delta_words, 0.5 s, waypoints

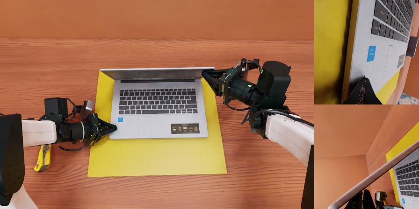R 137 563 396, -74 23 63, 15 97 -17, 0. L -150 728 298, 81 51 30, 48 -86 17, 0. Camera 753, -1 88 47, 100 1 0

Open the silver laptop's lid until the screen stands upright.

R right 5 down 16 away 50 tipnear 3 cw 3 tipright 1 L left 4 down 27 near 12 tipnear 4 ccw 1 tipleft 4
